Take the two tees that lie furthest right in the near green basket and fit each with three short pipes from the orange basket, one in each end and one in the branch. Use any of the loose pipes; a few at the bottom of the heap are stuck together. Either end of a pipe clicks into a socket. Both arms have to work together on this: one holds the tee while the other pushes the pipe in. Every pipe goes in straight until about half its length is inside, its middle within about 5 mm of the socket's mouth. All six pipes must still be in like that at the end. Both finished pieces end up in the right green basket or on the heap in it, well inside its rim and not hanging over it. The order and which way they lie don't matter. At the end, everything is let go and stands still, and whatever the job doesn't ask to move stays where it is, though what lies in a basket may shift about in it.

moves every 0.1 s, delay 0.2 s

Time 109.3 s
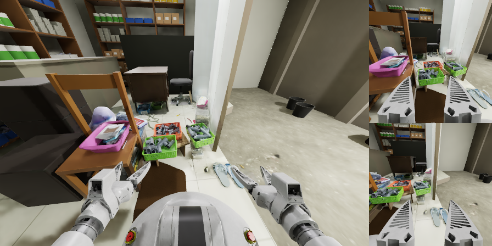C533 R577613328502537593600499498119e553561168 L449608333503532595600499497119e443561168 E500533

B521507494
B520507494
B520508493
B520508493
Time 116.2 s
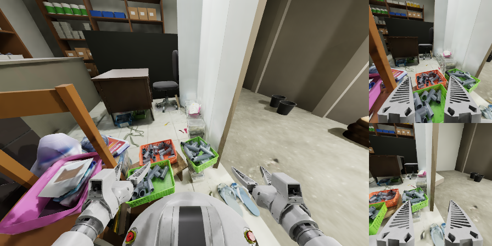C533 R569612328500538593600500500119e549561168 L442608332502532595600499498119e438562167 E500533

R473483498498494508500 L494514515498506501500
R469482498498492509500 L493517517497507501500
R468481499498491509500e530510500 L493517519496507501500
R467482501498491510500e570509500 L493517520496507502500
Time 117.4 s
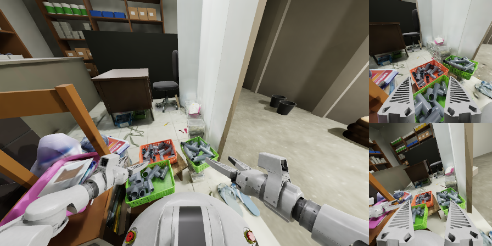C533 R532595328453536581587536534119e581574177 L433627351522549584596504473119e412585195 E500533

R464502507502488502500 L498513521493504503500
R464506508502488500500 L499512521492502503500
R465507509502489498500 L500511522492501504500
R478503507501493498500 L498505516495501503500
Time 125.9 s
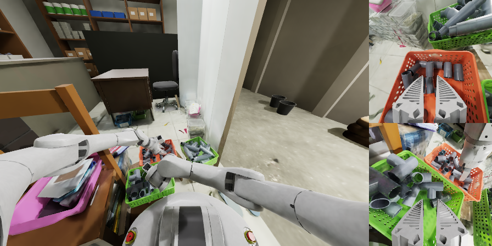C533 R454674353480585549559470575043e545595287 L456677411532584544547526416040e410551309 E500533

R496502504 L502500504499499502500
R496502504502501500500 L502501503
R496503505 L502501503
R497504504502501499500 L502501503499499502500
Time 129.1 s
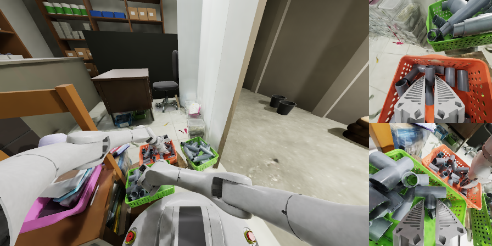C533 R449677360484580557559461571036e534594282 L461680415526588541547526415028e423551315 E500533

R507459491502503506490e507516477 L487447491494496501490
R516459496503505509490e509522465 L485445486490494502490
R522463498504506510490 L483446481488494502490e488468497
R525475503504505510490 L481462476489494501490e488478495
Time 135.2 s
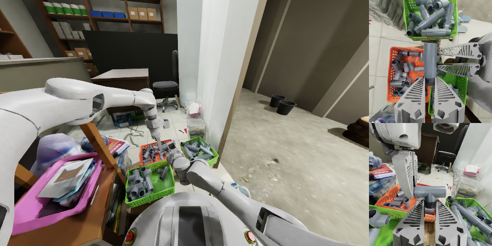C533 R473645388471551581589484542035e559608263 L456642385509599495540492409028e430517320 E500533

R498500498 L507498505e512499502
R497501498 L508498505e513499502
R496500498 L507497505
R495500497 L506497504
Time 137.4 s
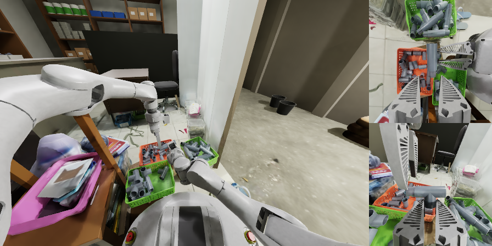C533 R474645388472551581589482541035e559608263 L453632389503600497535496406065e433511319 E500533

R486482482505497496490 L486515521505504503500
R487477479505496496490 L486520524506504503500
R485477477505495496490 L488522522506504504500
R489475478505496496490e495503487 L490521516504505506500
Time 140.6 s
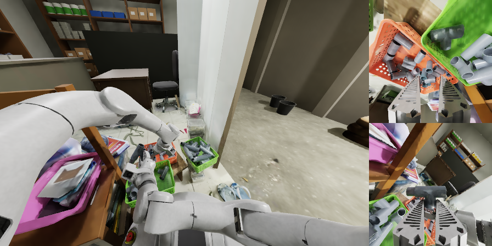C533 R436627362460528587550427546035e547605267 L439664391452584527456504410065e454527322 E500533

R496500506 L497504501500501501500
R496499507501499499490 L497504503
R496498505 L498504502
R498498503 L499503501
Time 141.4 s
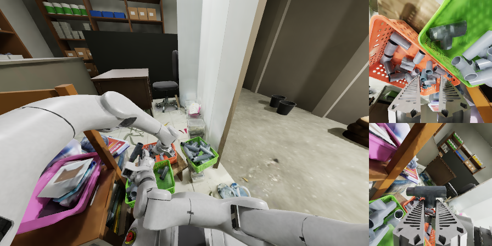C533 R434627364460527587548425546035e546604269 L438666391452583528455504411065e453530323 E500533

hold
hold
L501511503500504500473
L501520505500506500473
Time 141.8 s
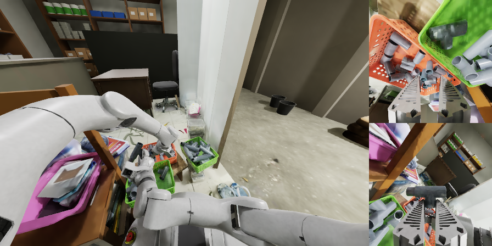C533 R433627365459527587548425546035e546604269 L438666391452583528454504411065e453530323 E500533

L501523502499505500488
L501517501499503500500
L499513502
L497511503500502500500
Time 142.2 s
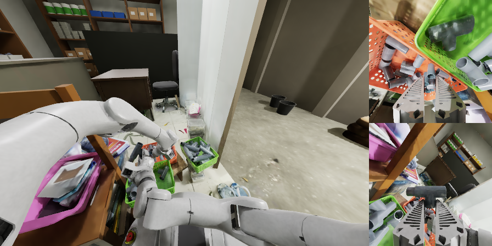C533 R433627365459527587548425546035e546604269 L438673393454583531449504414036e454535322 E500533

L496509502
L496507501
L495506502
L496506502500501500500
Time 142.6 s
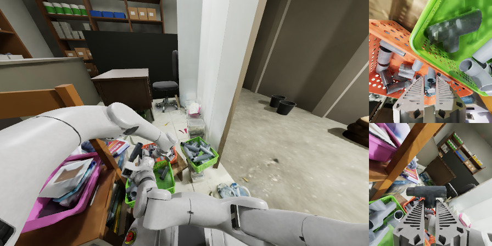C533 R433627365459527587548425546035e546604269 L438676394455583532447504416036e454538322 E500533

L496506502
L496506502
L496504501
L498502500
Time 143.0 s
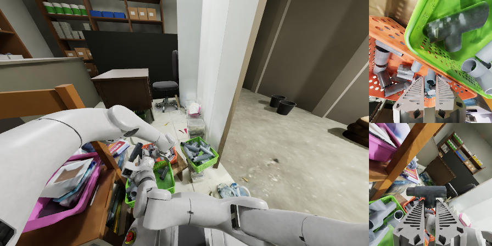C533 R433627365459527587548425546035e546604269 L437679395455583533446504416036e454540322 E500533

hold
hold
hold
L500500500500500500464
L501500500500500500464
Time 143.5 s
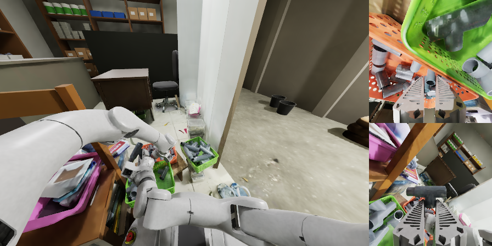C533 R433627365459527587548425546035e546604269 L436680395455583533446504416036e454541322 E500533

L500500500500500500471
L500500500500500500471
L505492497500500500471
L509484494
L513472491
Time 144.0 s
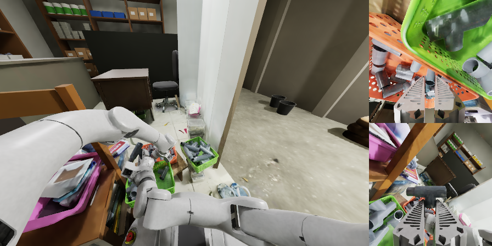C533 R433627365459527587548425546035e546604269 L436680396455583533446504416030e454541322 E500533

L515466488
L518457487499502500490
L519450486497505501490
L517443489496507501490
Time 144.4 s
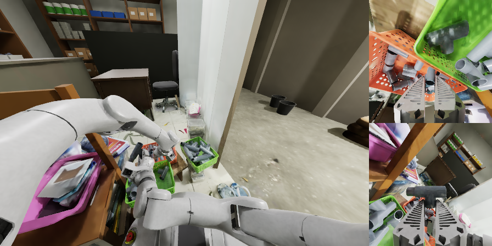C533 R433627365459527587548425546035e546604269 L442670391456583533444503417030e453530322 E500533

L514441492495508501490
L509441495494510501490
L506440497494511501490e481449486
L503438499494511502490e480452483
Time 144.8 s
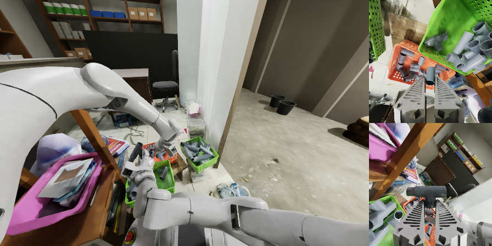C533 R433627365459527587548425546035e546604269 L448652387457585532437498423030e452513321 E500533

L504439499494511501490
L504439499494512501490
L504439499494513502490
L504439500494513502490
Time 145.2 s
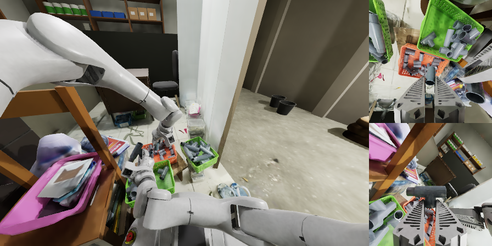C533 R433627365459527587548425546035e546604269 L450627385461587530424488436030e444493314 E500533

L504439499493513501490
L503438500494512501490
L503438500494512501490e503470475
L496446496494512501490e504472475
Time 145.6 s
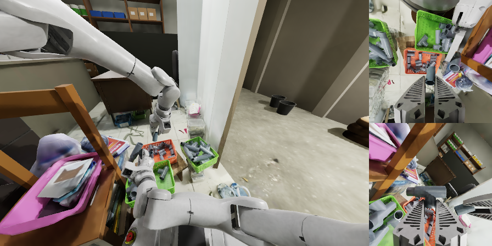C533 R433627365459527587548425546035e546604269 L452608383464589528415481451030e440480306 E500533

L490450493495512502490
L485483490496509501490
L479512489496506500490
L480525488496505500490e496499498
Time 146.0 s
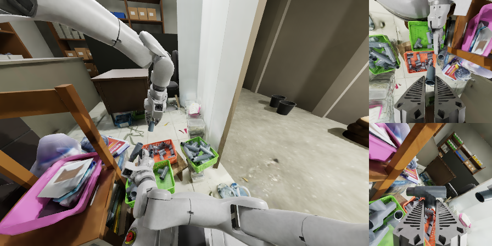C533 R433627365459527587548425546035e546604269 L449586382467591526408475470030e439470297 E500533

L488517492498504500490e504497497
L493510495499503501490
L492512495499503501490
L491513495
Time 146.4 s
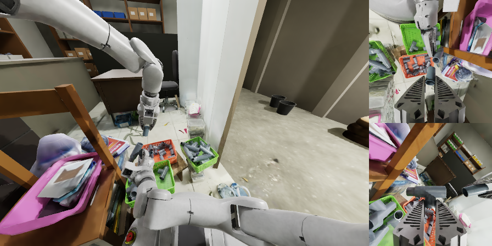C533 R433627365459527587548425546035e546604269 L442593378468592524406474476030e436470296 E500533

L493512494
L495510496499501500490
L496508498
L496507498
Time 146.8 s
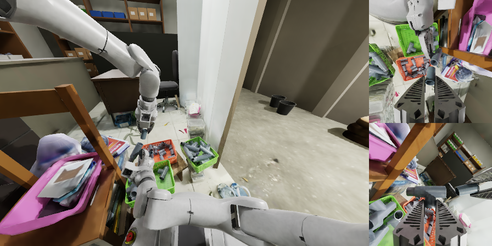C533 R433627365459527587548425546035e546604269 L439598377468592524406473480030e435470296 E500533

L497506497
L497506498500501500490
L497506499
L497505499
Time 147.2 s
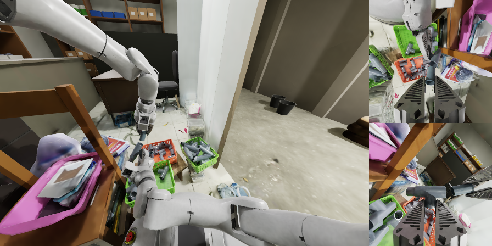C533 R433627365459527587548425546035e546604269 L437600376468592524406472481030e434471297 E500533

L499503500
L500501500
hold
hold
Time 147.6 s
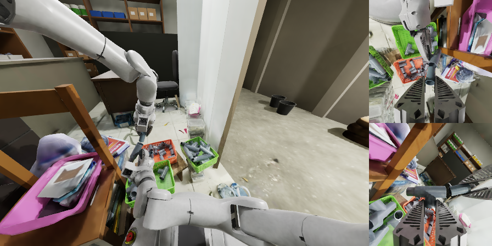C533 R433627365459527587548425546035e546604269 L437602375468592524406472482030e433471297 E500533

hold
hold
hold
L498502498499498495490
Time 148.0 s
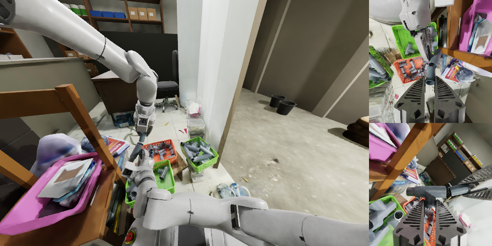C533 R433627365459527587548425546035e546604269 L437602375468592524406472481030e433471297 E500533

L497505495499496491490
L497505494500496491490
L497504495500498495490
L496503496
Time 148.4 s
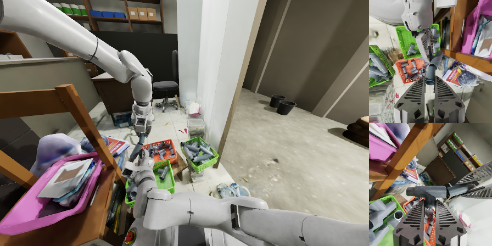C533 R433627365459527587548425546035e546604269 L436603374474594522405479478030e429472296 E500533

L495501498499501503490
L495499499499502506490e502503505
L497500499497504511490e517505512
L499503498495505514490
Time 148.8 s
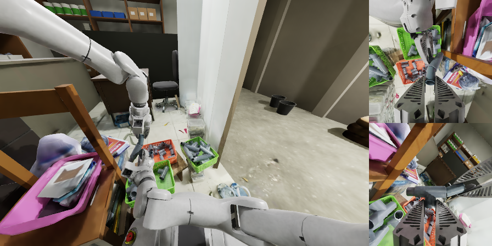C533 R433627364459527587548425546035e546604269 L434604373475594522405480478030e427472296 E500533

R502501500 L501506497494505517490
R502501500 L501507497494506517490
R502501501 L501509496495505513490
R502501501 L500510495497503509490e535507507
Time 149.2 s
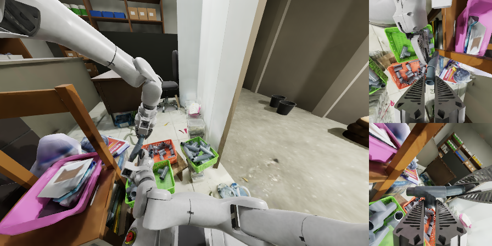C533 R433627364459527587548425546035e546604269 L435605373459589519409462485030e438475301 E500533

R502501500 L500507496498501506490e530502502
L500504498500501503490
L498505497
L496507495
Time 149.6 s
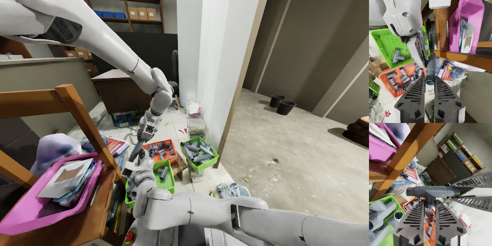C533 R433627364459527587548425546035e546604269 L435609372450585517413451490030e449478305 E500533

L496506496
L496506496e505500500
L496506495e505500500
L497504496
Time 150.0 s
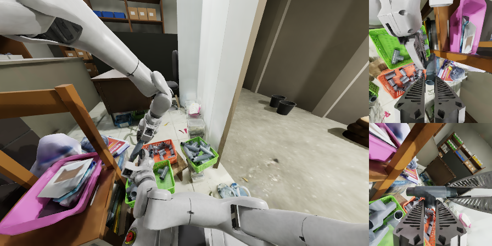C533 R433627364459527587548425546035e546604269 L433611371450585518413451490030e449478305 E500533

R500498501 L496505496
R500497502 L496506496
R501497502 L496505496
R501496502 L496503496
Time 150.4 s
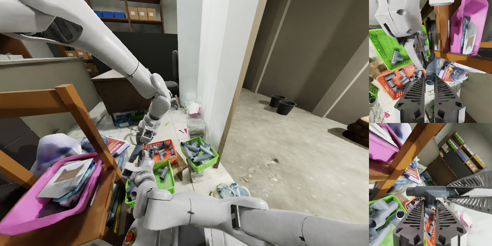C533 R433628364459528587547426547035e546604269 L433613370450585519413451490030e450478305 E500533

R501495503 L497502497
R501494503 L497502497
R501494503 L497502497
R501494503 L497502497
R501494503 L497502497
R501494503 L497502497
R501494503 L497502497
R500497502 L499501499499500500514
R500499500500500500490 L500500501500500500514
L500500500500500500513
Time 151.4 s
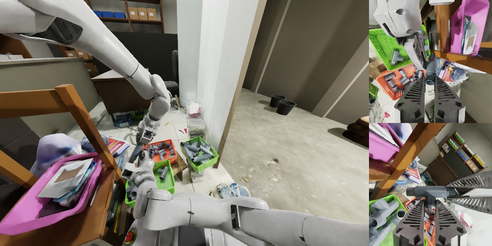C533 R433629364459529586547426547035e546604269 L433613370450585519413452490030e450478305 E500533

L499499499500500500505
L506488498
L513477498
L516472496503492498500
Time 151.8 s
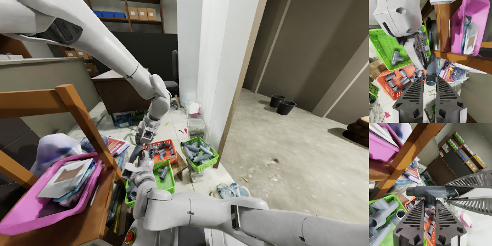C533 R433628364459529587547425547035e546604269 L433614370451585519413452490041e450478305 E500533

L514471496506486497500
R508498505497500506490 L512472498509483496500
R517497510494500511490 L510474497509483495500
R522501510492500513490 L504486498508483495500e508488487
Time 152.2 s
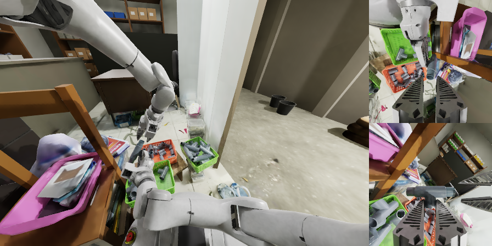C533 R434628364458528586548426547035e547604269 L438604368451586517414456476042e451473300 E500533

R523503509491500513490 L499497501508483494500e508494492
R527504511491502512490 L495503502508485495500
R531505513491503510490 L492505499507485495500
R523506507493502507490 L494504497504489496500
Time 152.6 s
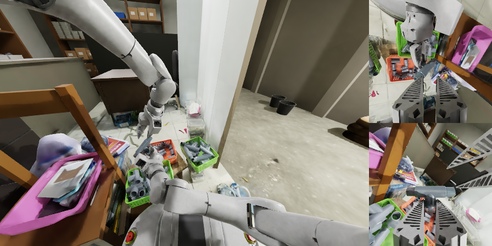C533 R441626369454529584559439553035e556606269 L439600368454587515419465454042e452469296 E500533

R523505508494503506490 L494504497504489496500
R527505510493504507490 L493506496505487496500
R524505509494503506490 L493505497505489497500
R524506508494503506490 L493504497505489496500
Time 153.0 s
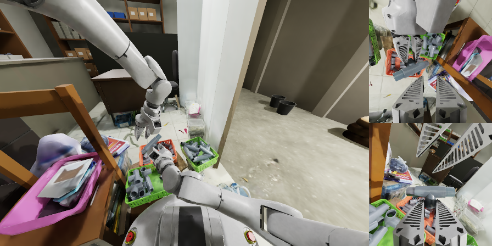C533 R453626376455532584569453555035e564607266 L436602367456589514427475436042e450469296 E500533

R528505511493504507490 L492504496505487495500e482500500
R524505509494504506490 L493504496504489496500e482501501
R523506508494504507490e505503487 L494506495504488495500
R527505510493504509490e505503486 L493507494504486495500
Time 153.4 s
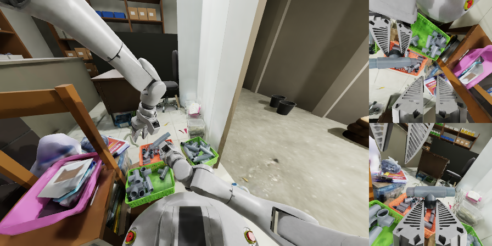C533 R465627382457535584576463554035e569607264 L432603367458590514438483424042e446468296 E500533

R521506506494503507490 L494505496504489496500
R519506505494503509490 L493506496504487496500
R523503509493504512490 L492507495505484495500e479505502
R523503509493504514490 L490508497507482495500e476507503
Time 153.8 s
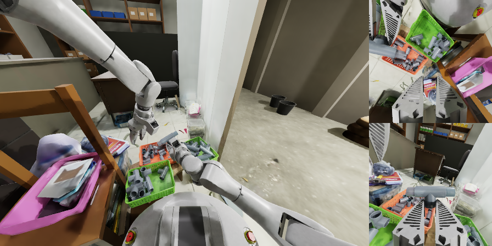C533 R475627387458537583582476552035e572608260 L430606365462591513450492414042e441469296 E500533

R517504506494503514490 L492511496506482494500
R513504504494502514490 L492512496506482494500
R510504503494501515490 L494512498506482494500
R506503501494501515490 L494513499506482495500
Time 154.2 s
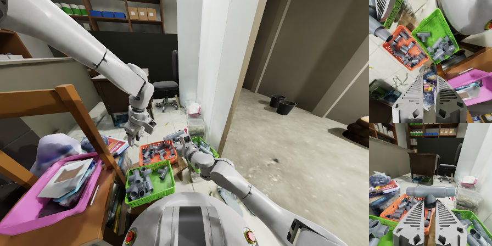C533 R483626391456535583587496549035e574608257 L426609365465593513472503404042e434471297 E500533

R504503500494501515490 L495514501506482495500
R501501499495500516490 L495515504506481496500
R499500499495499516490 L496517505506481496500
R498501498495499515490 L496519506506482496500e484524514
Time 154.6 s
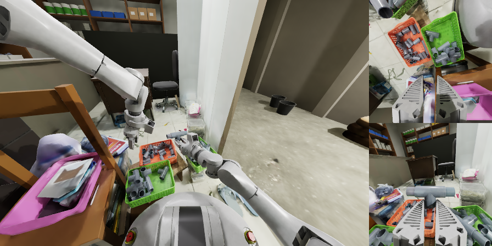C533 R486626393450531581586517547035e575609253 L424614365468594514497514401042e428475299 E500533

R497500498495499515490 L497521506506482496500e485526514
R496499498495498516490 L497525507505481497500
R496498498495498516490e489503492 L499526509505481497500
R495499498495498516490e487503493 L500528511506481497500
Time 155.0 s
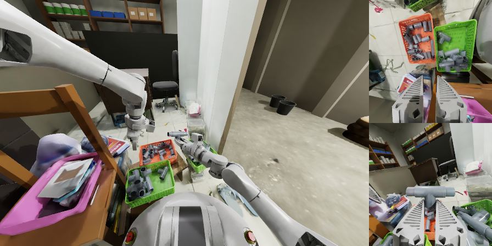C533 R486625393442525578580538547035e574609251 L423620369469594516523523405042e423484304 E500533

R492499497495498516490 L500531512506481498500
R494499499495498515490 L500533513506481498500e516527519
R494497500495498515490 L502535514506482498500e522525519
R494497500495498515490 L509530524508483498500
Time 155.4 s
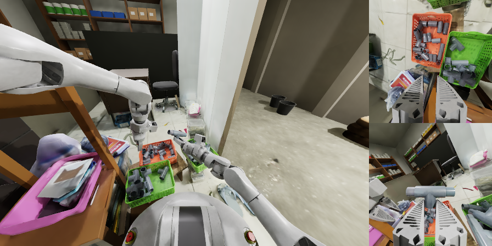C533 R484623393435516574568556547035e570610249 L423630375468593517547531417042e423496311 E500533

R494496501495498515490 L510532523508483498500
R497498502497499510490 L506523513504490498500
R496496504497499510490 L506524512505490498500
R495494506496498513490 L508527518507486497500e516524509
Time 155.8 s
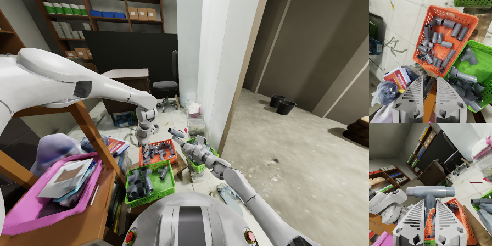C533 R482622392430508571554571545035e567610250 L423642382465592518565537434042e430506317 E500533

R496496505497499509490 L507522512505490498500e515517507
R494497506496499509490 L504521513506490498500
R490495508494498513490 L504527517508485497500
R488495512493499515490 L501532515509483496500
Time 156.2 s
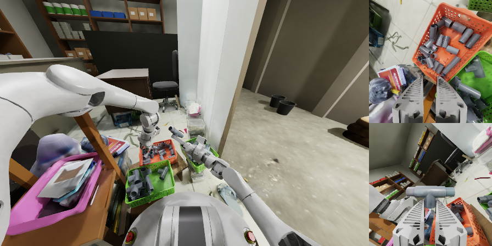C533 R480621394429503570545578543035e564610252 L424649387464591519574540446042e434513320 E500533

R487495513494500513490 L501529511508485496500
R490496510496500509490 L500520507505489497500
R492497508497500507490 L498516505503493497500
R493498507497500506490 L500514505502496498500
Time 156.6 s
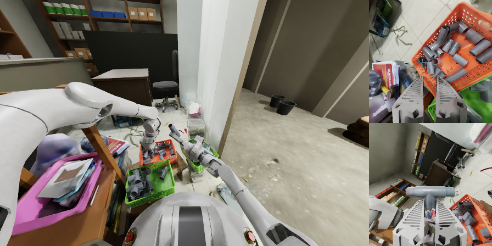C533 R476620398428496569529589536035e558609257 L423660392463590522585542468042e436523322 E500533

R493498506497500505490 L501513504502497498500
R495497505498500504490 L501511504502497498500e498511500
R496497504498500504490 L502509504502497498500
R497498503498500503490 L497508503
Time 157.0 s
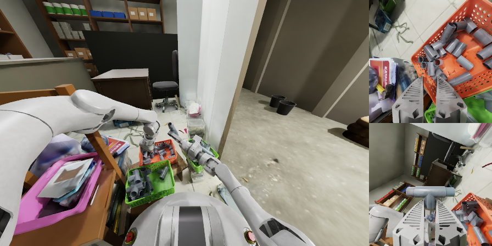C533 R473620400428493569523592533035e555608260 L422665394463590522587542474042e437528322 E500533

R496499502499500503490 L498507503
R497499503499500503490 L500506504502498499500
R497499503498500503490 L502506504502498498500
R497497503499500503490 L502505504
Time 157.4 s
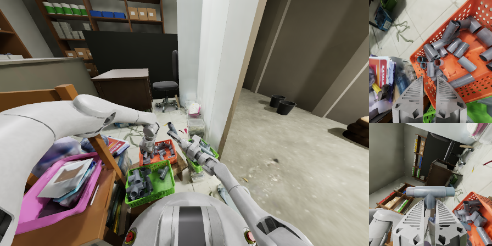C533 R472619401428493569521593531035e554608262 L421668394463590522588542476042e436530322 E500533

R498499502 L502503504
L503501503
L504500503
L504500503
